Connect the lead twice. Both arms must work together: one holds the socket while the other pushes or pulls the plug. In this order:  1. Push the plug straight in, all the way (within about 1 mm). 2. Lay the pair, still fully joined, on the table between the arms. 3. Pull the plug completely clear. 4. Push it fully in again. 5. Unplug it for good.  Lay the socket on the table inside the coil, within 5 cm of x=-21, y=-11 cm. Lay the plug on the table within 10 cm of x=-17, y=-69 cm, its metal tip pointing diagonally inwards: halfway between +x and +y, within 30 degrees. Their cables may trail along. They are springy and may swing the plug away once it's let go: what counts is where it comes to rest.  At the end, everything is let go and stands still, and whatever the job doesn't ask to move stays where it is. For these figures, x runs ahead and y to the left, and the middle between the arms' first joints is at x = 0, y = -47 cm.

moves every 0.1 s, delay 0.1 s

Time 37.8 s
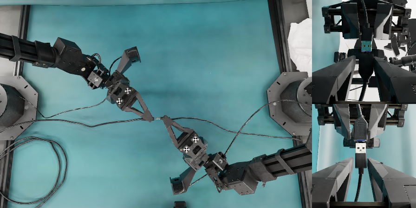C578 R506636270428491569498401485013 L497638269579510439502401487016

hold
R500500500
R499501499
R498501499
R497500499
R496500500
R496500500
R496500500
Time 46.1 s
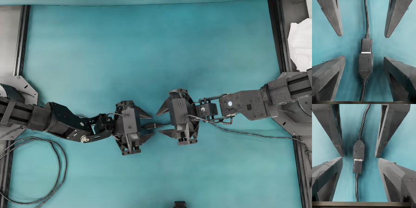C578 R502659269426566487482499598040 L497667269577563513517499402041

R502502499 L499503500
R502502499 L499502499
R502502499 L499502499
L499502499
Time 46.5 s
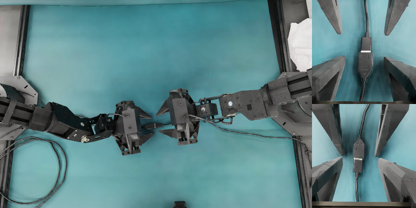C578 R502659269426566487482499598040 L497668269576563513517499401041

L499502500
L499502500
L499502499
L499502499
L499502500
L499502500
L499502499
L499502500
L499502500
L499502500
L499502500
L499502499
L499502499
hold
R499506498500501500491 L499501500500501501492
R497511497500501500490 L499501500500501501492
R497509495501500500494 L499501499500500501495
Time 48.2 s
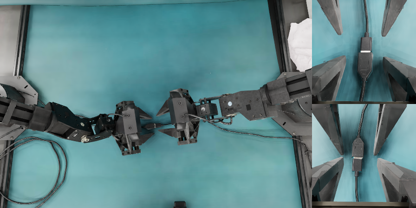C578 R502661269426566488484500599035 L497668269576563512517499401037

R498508495
R497506495
R497507496
R497505496
